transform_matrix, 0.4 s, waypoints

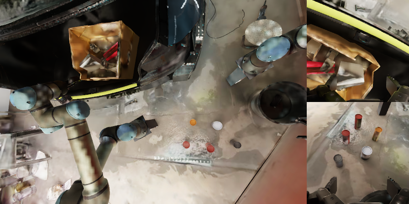R -452 -407 492, 14 55 -82, 99 -14 7, 87. L 379 542 860, 47 2 -88, -2 100 2, 87. Camera -86 63 1444, 21 19 -96, -47 -84 -27
right matrix: 0.076 0.987 0.140 -0.452 0.824 -0.142 0.548 -0.407 0.561 0.074 -0.824 0.492; gripper: 0.087
left matrix: -0.880 -0.017 0.474 0.379 -0.007 1.000 0.024 0.542 -0.475 0.018 -0.880 0.860; gripper: 0.087

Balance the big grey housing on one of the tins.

right matrix: 0.003 0.992 0.124 -0.449 0.813 -0.075 0.577 -0.419 0.582 0.099 -0.807 0.499; gripper: 0.088
left gripper: 0.088
